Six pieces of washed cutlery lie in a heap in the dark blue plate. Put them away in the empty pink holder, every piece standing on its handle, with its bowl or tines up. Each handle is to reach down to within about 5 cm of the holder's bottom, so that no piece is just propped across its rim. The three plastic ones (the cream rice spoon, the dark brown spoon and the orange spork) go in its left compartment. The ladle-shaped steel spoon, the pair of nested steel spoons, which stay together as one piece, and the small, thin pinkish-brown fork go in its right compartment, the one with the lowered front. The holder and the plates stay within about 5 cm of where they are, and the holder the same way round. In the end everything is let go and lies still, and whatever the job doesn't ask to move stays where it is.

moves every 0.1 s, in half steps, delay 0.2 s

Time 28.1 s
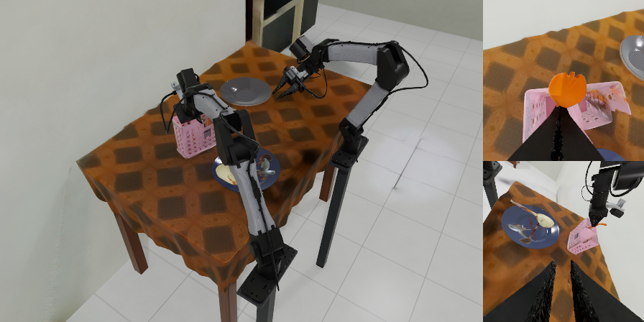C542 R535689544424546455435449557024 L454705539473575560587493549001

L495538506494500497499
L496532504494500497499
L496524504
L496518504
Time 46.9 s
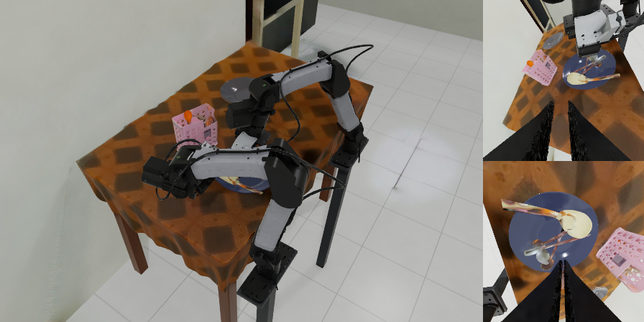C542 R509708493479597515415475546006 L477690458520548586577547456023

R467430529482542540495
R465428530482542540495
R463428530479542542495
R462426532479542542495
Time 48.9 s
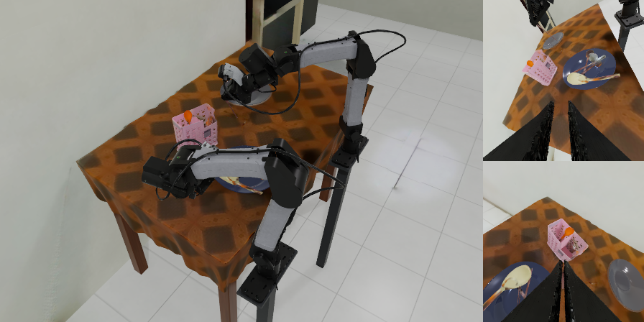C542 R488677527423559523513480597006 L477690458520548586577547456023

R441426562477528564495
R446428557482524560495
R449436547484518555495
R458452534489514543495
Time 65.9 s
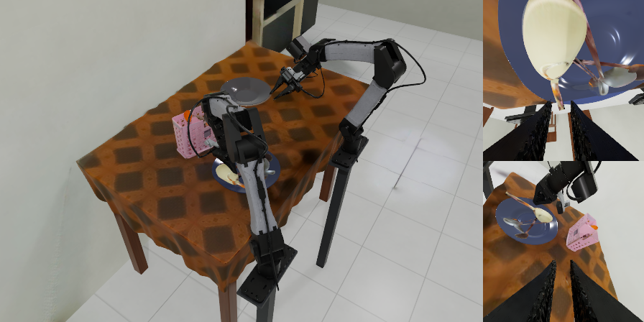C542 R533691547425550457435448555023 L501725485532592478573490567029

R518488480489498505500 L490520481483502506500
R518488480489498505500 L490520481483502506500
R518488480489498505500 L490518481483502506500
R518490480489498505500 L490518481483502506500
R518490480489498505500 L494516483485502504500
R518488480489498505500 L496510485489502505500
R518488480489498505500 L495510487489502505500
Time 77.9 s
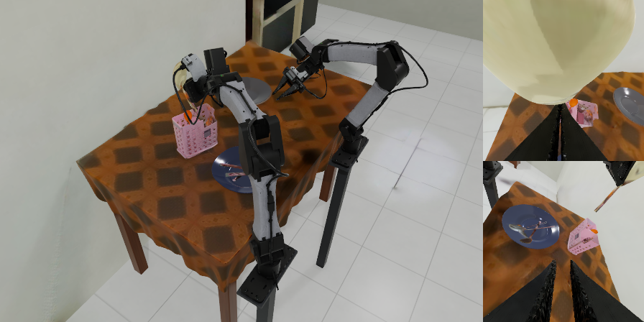C542 R535689544424546454435449556023 L457664521434544561565494575003

L470486535517492514497
L470486533517492514497
L470488535517492514497
L472492533515492512497
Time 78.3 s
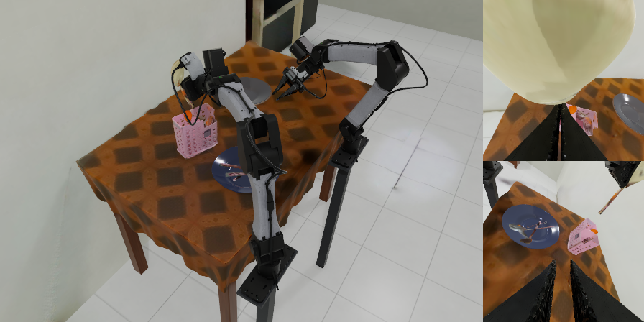C542 R535689544424546454435449556023 L455662524432539562564492576003

L475496530513492509497
L477496524511494509497
L480492522511494509497
L482492520509494509497
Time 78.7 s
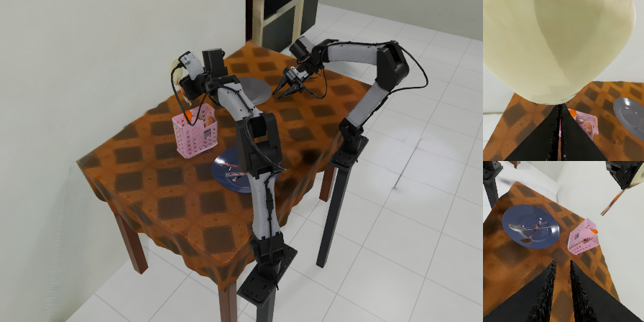C542 R535689544424546454435449556023 L454662525430536562564492577003

L482494520509494507497
L482494520509494507497
L482494520509496507497
L482494520509496507497
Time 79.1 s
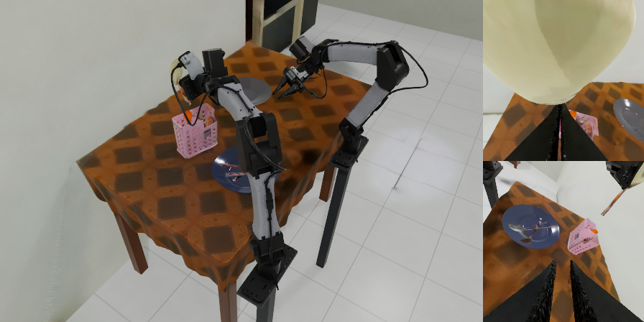C542 R535689544424546454435449556023 L453662525430536562563492577003

L482494520509496507497
L484494520509496507497
L484494520509496507497
L484494518507496507497
L486492517507496507497
L486490515507496507497
L486488515509496507497
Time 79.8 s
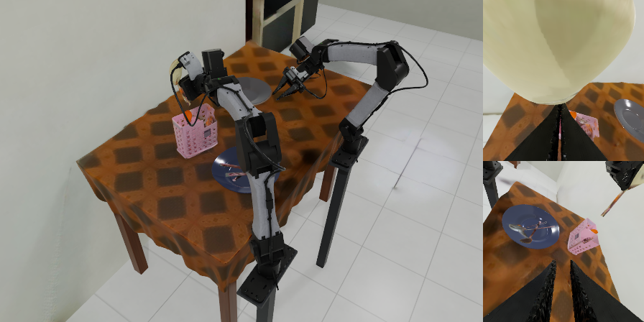C542 R535689544424546454435449556023 L453663526430536562563492577003

L486488515509496507497
L486488515509496507497
L486490515507496507497
L486490515507496507497
L489490513508496505497
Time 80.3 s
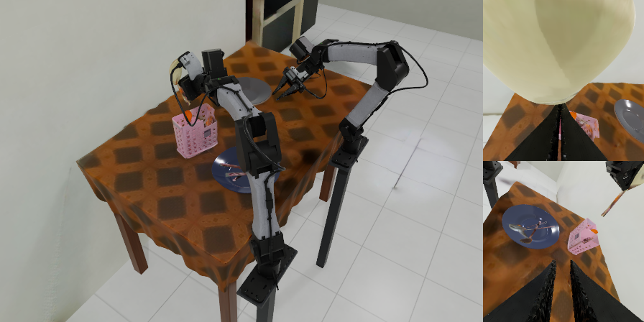C542 R535689544424546454435449556023 L453662526429535562563492577003

L491486511508498505497
L493484509508498505497
L493484511508498505497
L493484511510498505497
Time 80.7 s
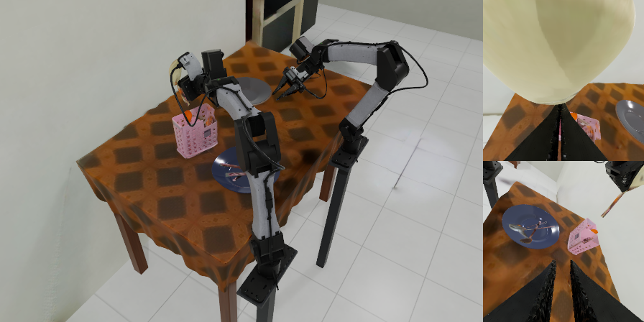C542 R535689544424546454435449556023 L452663527429535561563492577003

L493484509510498505497
L493504505502498502497
L496526502494500497497
L489550505488498495497
L483572510485498494497
L482592518483498494497
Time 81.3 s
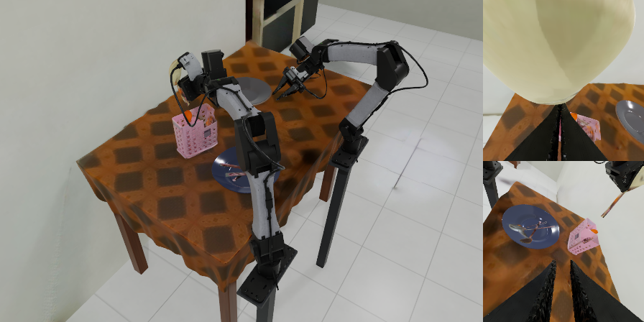C542 R535689544424546454435449556023 L452664527429535561563492578003

L486606523481498492497
L491606525481500492497
L495600526483500494497
L498568518488500495497
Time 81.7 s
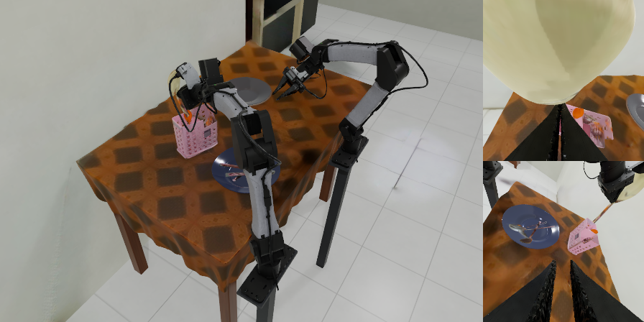C542 R535689544424546454435449556023 L450674528429542557562497579003

L500570520488500495497
L502568522488502497497
L502560520490502497497
L504560521490502497497
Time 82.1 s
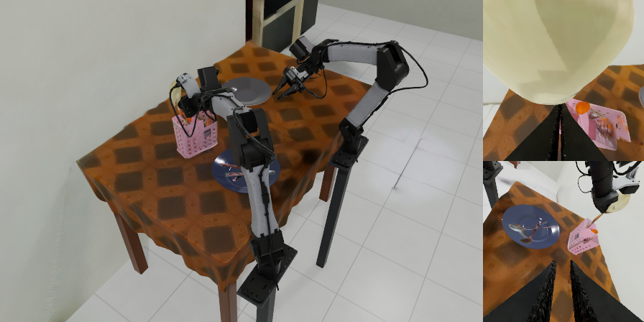C542 R535689544424546454435449556023 L449688530431549553562502579003

L504552521492502497497
L504540519494502497497
L502538518494502497497
L504532519
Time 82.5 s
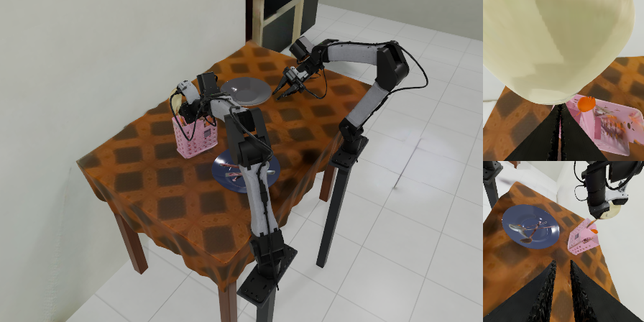C542 R535689544424546454435449556023 L449696531432553550562505578003

L504522519
L504520519498502500497
L504520519
L504522519498502500497
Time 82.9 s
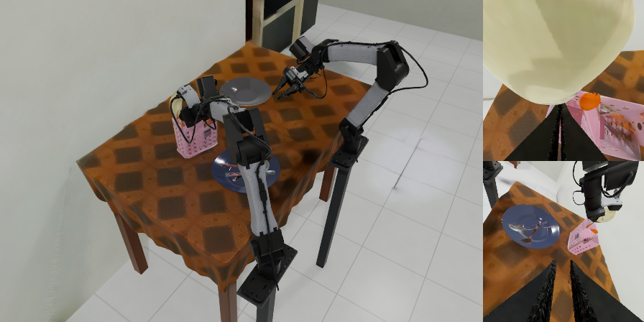C542 R535689544424546454435449556023 L448701532433556549562506578003

L504518519
L502516518
L502514518500502500497
L502510518
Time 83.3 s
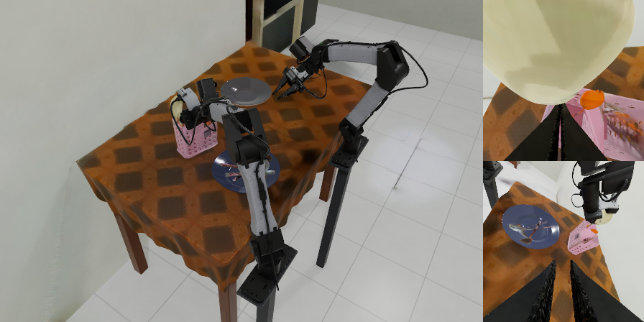C542 R535689544424546454435449556023 L448705532433558547562508578003

L504506519
L504500519
L504500519
L504500519
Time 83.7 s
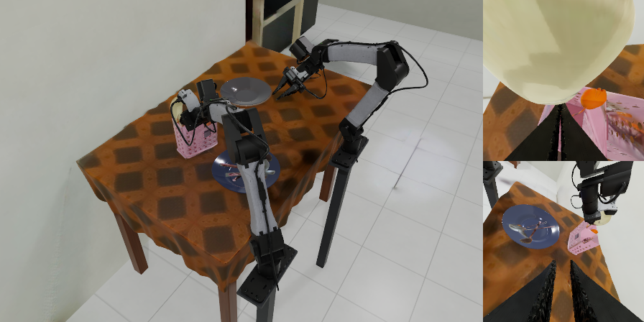C542 R535689544424546454435449556023 L448706532433558547562508578003

L504500519
L504500519
L503500514
L501498510
L503498506
L504498504
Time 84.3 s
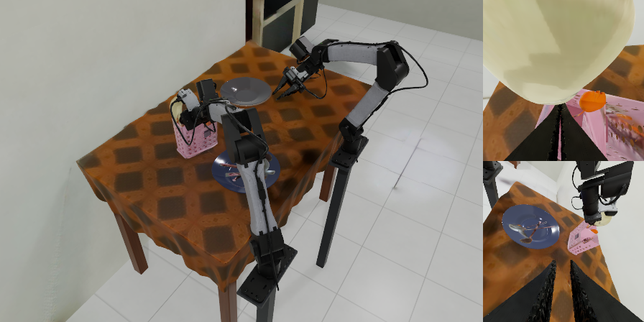C542 R535689544424546454435449556023 L448707533433558547562508578003

L504498504
L504498504
L504498504
L504498504
L504498504
L504498504
L504498504
L502498504
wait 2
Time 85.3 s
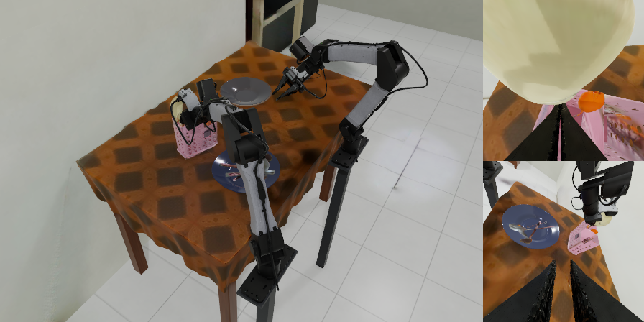C542 R535689544424546454435449556023 L448707534433558547562508578003

hold
L500498502500500500521
L500498500500500500521
L500498500500500500515
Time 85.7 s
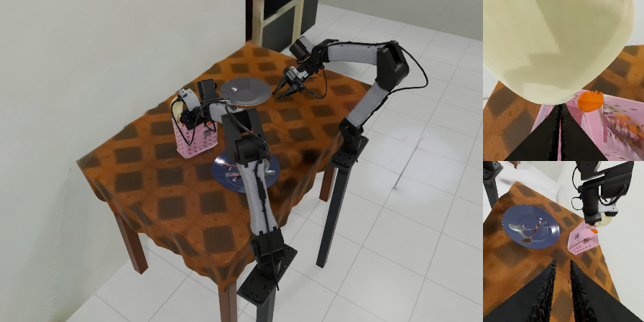C542 R535689544424546454435449556023 L448707534434558547562508578003

hold
hold
hold
hold
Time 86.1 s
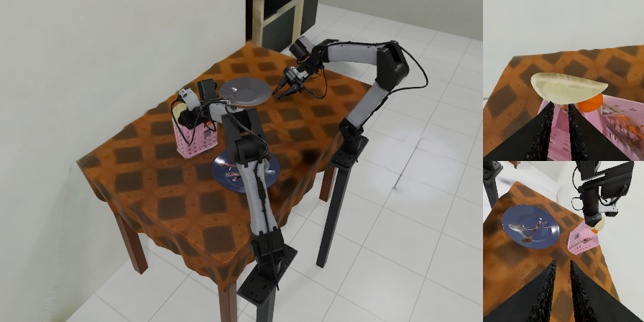C542 R535689544424546454435449556023 L448707534434558547562508578023

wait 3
L500498498
L502494496498500498500
L505486494
L507478493499500494500
L518468484497502492500
L527458477497504492500
L542446466499506492500
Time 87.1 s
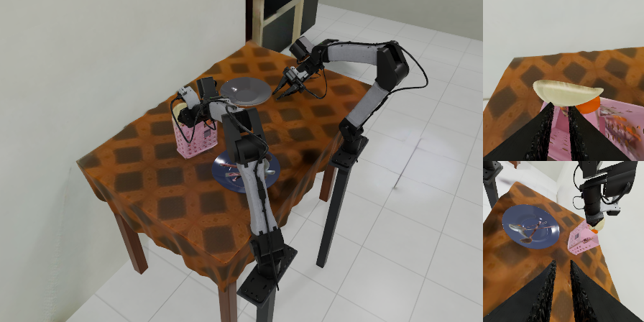C542 R535689544424546454435449556023 L448704535434557548563508578023

L553426457502508496500
L557416452500512500500
L558428448496516504500
L551462451481522506500
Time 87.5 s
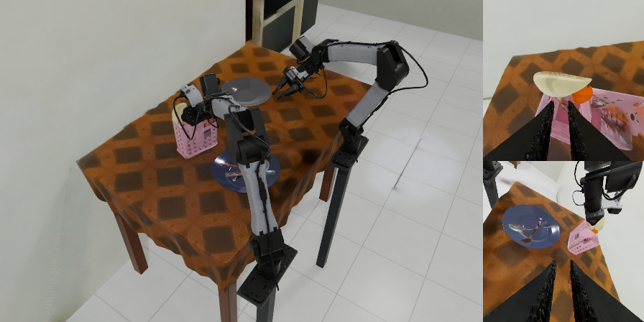C542 R535689544424546454435449556023 L453701533436560548565509575023

L547496451467526509500
L545514454459530512500
L545520454454534513500
L545514453456536515500
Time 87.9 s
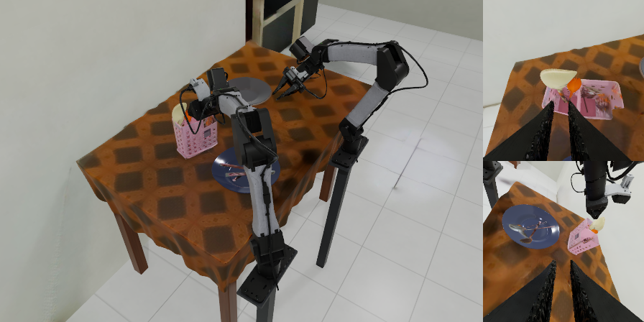C542 R535690544424546454435449556023 L460695529438560551572516568023

L545506453458538516500
L543502452458538516500
L543500454458538516500
L543504452458540516500
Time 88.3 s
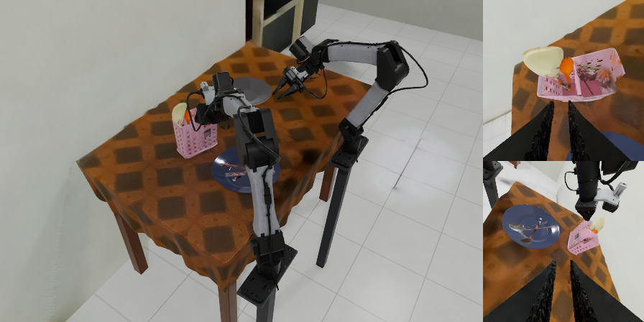C542 R535690544424546454435449556023 L465700527442566548579532552023

L546510449456540515500
L546510449456540515500
L543508450456540513500
L543508450458540514500
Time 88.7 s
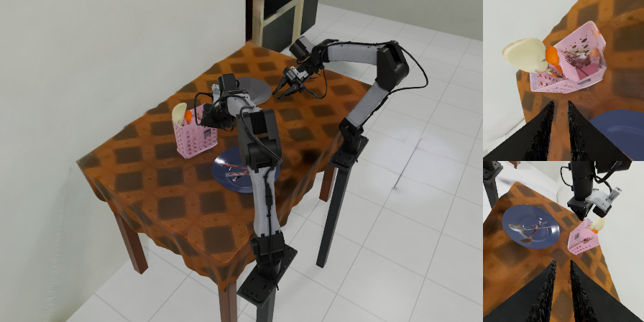C542 R535690544424546454435449556023 L471703524445571545584549526023

L542510448458540514500
L542510446458542514500
L542510446458542514500
L542510446458542514500
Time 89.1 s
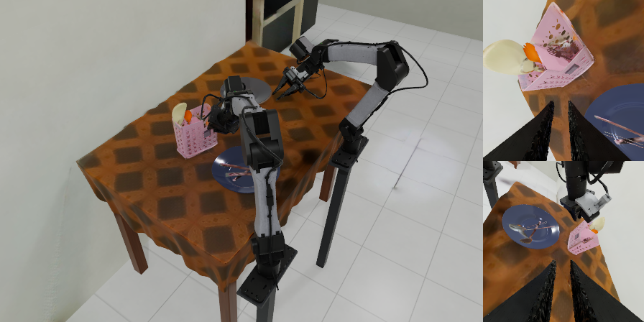C542 R535690544424546454435449556023 L477706521448575541582557499023

L542510446458542514500
L542510446459542512500
L540510444459542512500
L538510442459542512500
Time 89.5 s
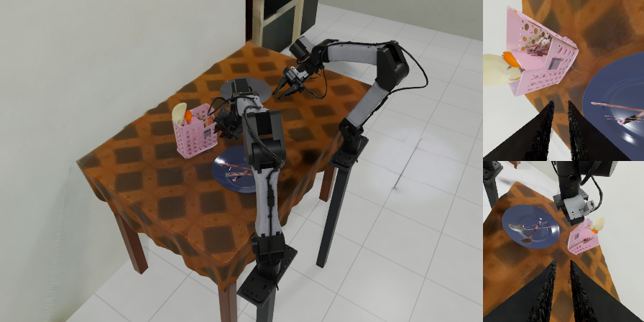C542 R535690544424546454435449556023 L483710518451578538574560472023

L541510440457542511500
L541510440457542511500
L539510440457544511500
L537514440457544511500
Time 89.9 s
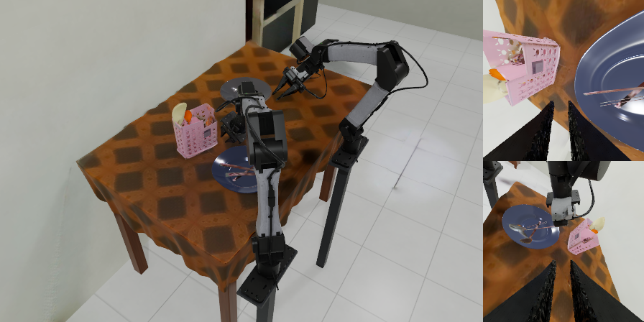C542 R535690544424546454435449556023 L489713515453581534564558450023

L535514437457544511500
L535514437457544511500
L535514437457544511500
L533514435457544511500
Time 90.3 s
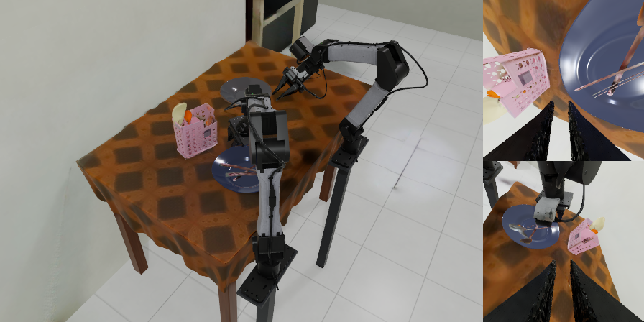C542 R535690544424546454435449556023 L495716512455584530547551428023

L531516435455544511500
L527522438455544511500
L520526440455544511500
L512538445455540511500
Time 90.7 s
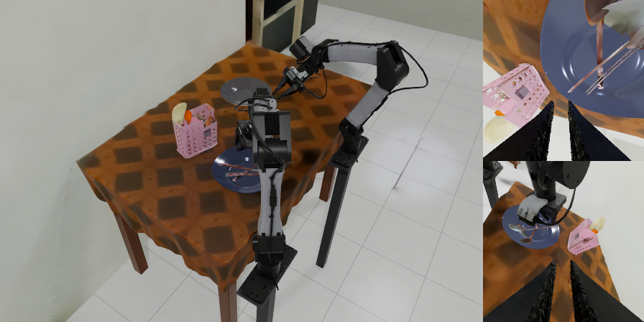C542 R535690544424546454435449556023 L502719509456586526523539411023

L505544448455536509500
L501546452459532508500
L499544454463522506500
L499542454467518505500
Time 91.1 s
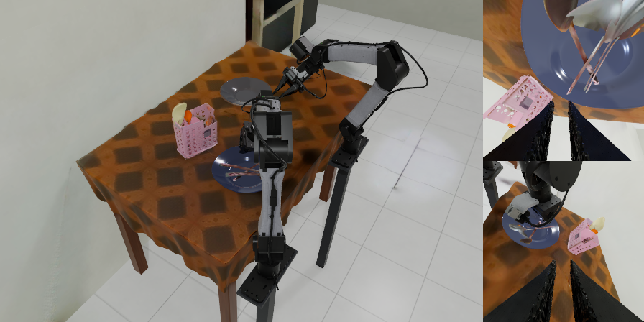C542 R535690544424546454435449556023 L504721508457587524504529404023

L499540456469516505500
L498542458470516503500
L498544460470516503500
L500542460470516503500
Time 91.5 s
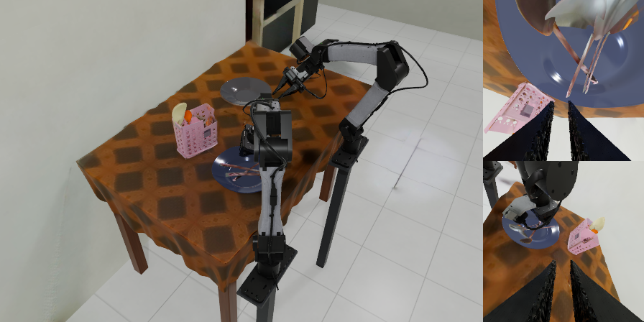C542 R535690544424546454435449556023 L504724507457588522494521402023

L500540460472514503500
L500532462476510501500
L500526462480506500500
L500522462482504500500
